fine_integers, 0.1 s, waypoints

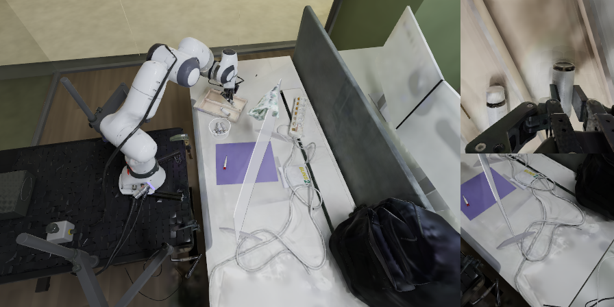R 481 485 40, 1 0 -100, 85 52 1, 21. Camera 290 -609 1185, 9 52 -85, 98 -17 0
48135,48487,4027,15291,27363,135,2095

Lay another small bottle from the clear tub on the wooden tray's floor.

48343,48228,3287,14961,27608,21,36
